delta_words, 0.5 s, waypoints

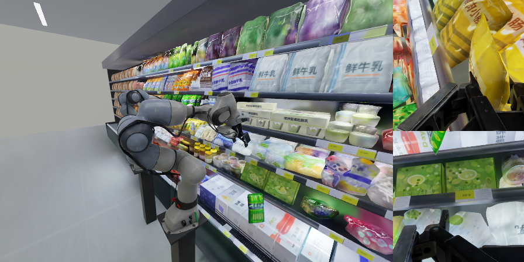R 273 322 830, 39 88 25, -56 1 83, 88. L -318 379 1739, -21 38 90, 85 -38 36, 30. Camera 993, 0 27 96, 100 0 0

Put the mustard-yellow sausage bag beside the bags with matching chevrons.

R open 1 L right 5 down 2 away 9 tipaway 2 cw 1 tipright 1 close 30
